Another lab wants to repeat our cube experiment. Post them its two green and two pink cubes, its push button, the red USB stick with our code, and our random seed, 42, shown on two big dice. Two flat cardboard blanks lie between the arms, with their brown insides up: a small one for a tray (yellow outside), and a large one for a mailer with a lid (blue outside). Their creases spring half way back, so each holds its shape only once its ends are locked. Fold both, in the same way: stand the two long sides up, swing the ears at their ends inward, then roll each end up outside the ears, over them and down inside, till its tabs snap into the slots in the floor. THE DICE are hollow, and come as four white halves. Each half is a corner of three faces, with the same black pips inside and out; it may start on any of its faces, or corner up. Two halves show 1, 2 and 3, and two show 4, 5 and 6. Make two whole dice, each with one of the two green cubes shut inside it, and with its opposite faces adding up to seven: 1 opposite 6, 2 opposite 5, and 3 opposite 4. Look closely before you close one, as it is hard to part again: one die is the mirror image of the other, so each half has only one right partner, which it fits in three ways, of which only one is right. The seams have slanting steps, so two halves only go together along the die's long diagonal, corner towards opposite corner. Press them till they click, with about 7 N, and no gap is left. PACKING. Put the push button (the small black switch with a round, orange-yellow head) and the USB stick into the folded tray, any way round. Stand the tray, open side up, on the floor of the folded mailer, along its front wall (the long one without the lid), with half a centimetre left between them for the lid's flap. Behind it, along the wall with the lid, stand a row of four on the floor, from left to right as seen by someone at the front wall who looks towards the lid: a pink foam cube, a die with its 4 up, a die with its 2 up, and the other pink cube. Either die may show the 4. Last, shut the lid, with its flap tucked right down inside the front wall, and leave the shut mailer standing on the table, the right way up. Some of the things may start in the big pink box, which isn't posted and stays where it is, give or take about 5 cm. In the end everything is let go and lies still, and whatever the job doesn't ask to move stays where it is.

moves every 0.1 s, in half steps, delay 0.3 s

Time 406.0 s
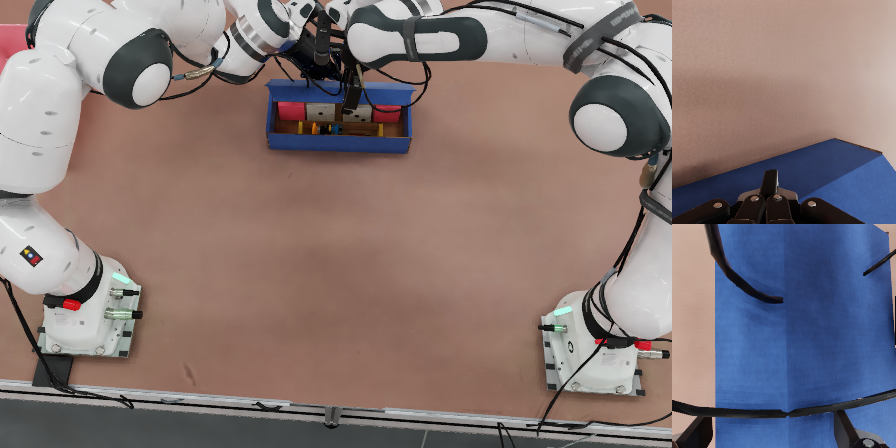C567 R510755431481597488504513599089e602648360 L510780463566575493575434500000e420660385

R494496500 L500496508
R496496498 L496492508
R498498496 L496492506
L496492504
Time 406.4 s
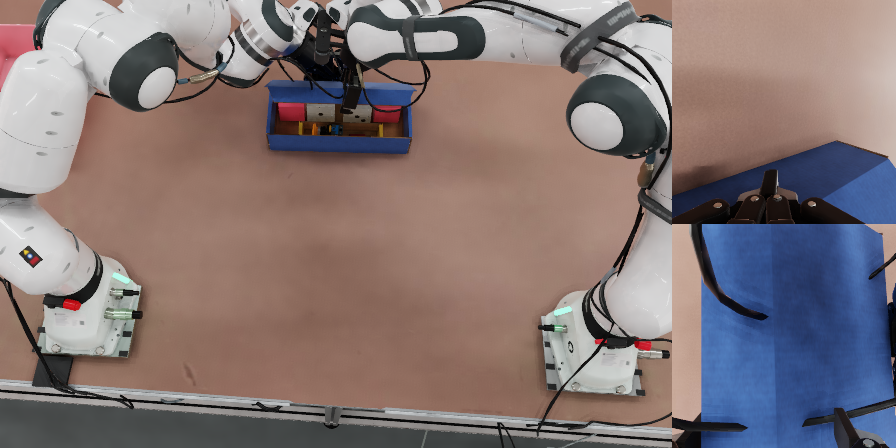C567 R509756432479597488504513599089e602649361 L512782463566575493575434501000e421662386

L496494500
L498496498
L498496496
L498496496
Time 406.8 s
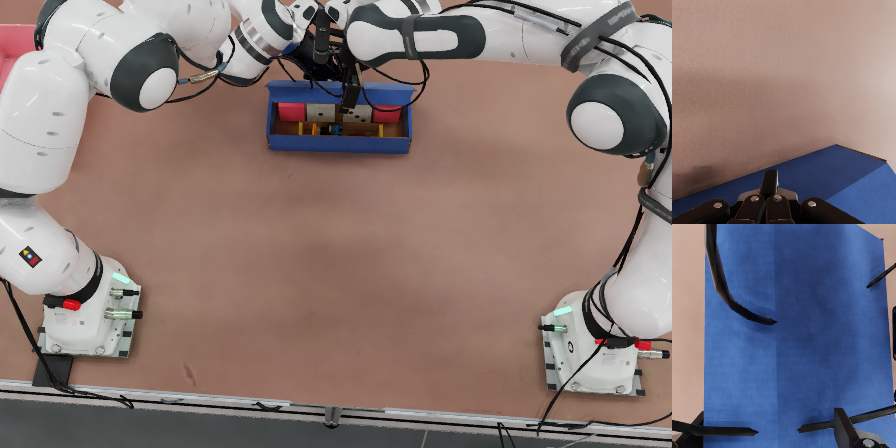C567 R509755432479597488503513599089e602649361 L512782464566575494575434501000e421662386

L498496496
L498496496
L498496496
L498496498
L498496498
L498496498
L498496498
L496498498
L496500498
R502502508 L496500498
R502504520 L496502496
R502510530 L496502496
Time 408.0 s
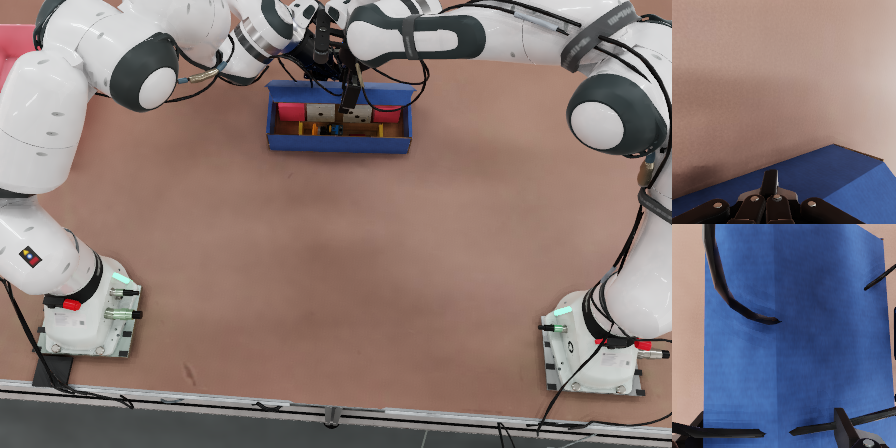C567 R509755432479597488503513599089e602649361 L512781464566575494575434500000e421662386

R500516540504500500500 L496500496
R496514534 L498500498
R496516536510500500500
R496516540514500498500
R496516544518500498500
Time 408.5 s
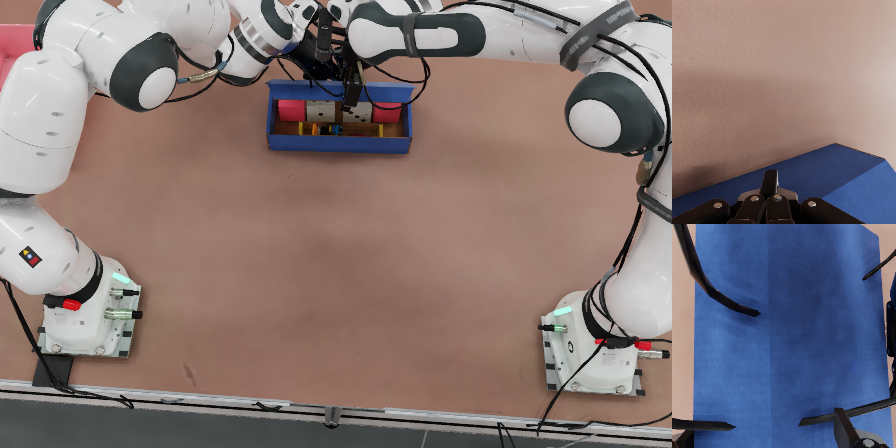C567 R510757434479597487503514599089e602650362 L512782464566575494575434501000e421662386

R500514540518500498500
R502514540520500496500
R504514538524500496500
R504518540528500494500
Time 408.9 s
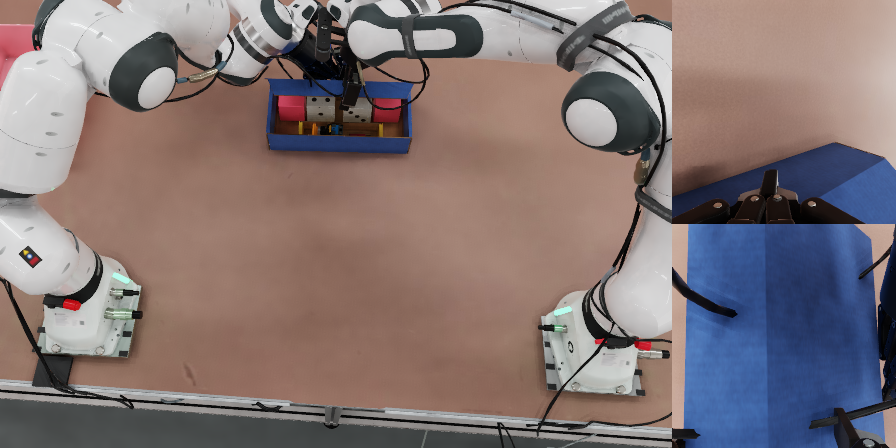C567 R509758436478597490503511599089e602651363 L511781463566575494575434501000e421662386

R506520538528500494500
R508514532524502494500
R508508524518504494500
R510504522514504496500
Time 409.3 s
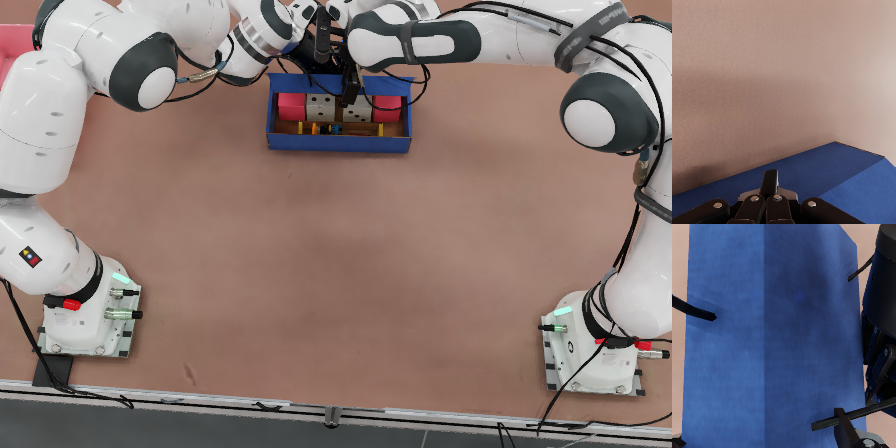C567 R508759440477597496502504600089e601651363 L511781463566575494575434501000e421662386

R512504520512506496500
R512504518512506496500
R512504518512506494500
R514504516512506494500
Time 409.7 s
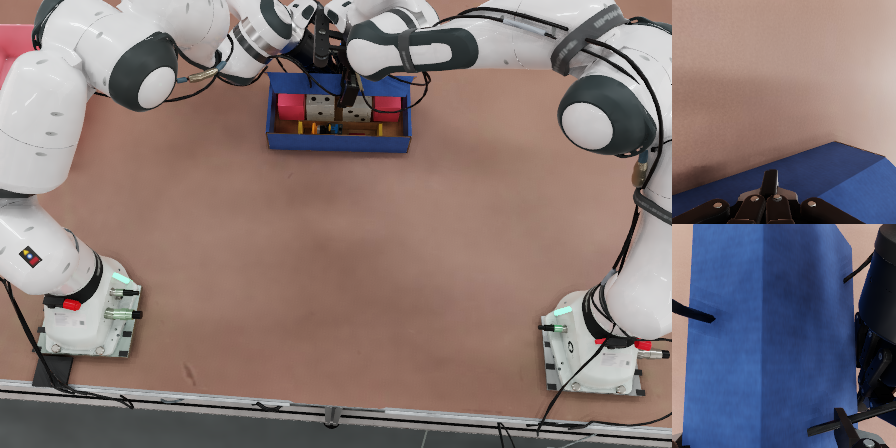C567 R508760441477597500501500600089e600651362 L511781464566575494575434500000e421662386

R514504516512506494500
R514504516510506494500
R512504494512506494500
R512504472512506494500
R512504452512506494500
R511502440512506494500
R516494448512506494500
R520494456512506494500
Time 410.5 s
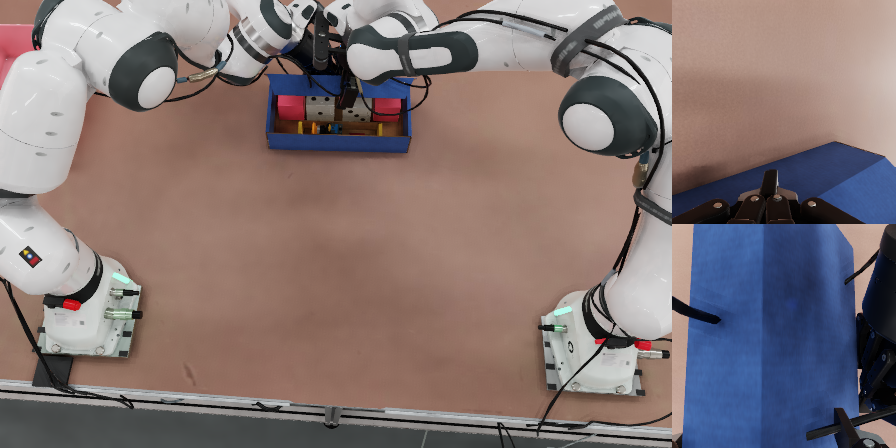C567 R507761440477597502501498600089e600651361 L511781464566575494575434500000e421662386

R522498464512506494500
R522502470512506496500
R520502478510506496500
R520502482510506494500
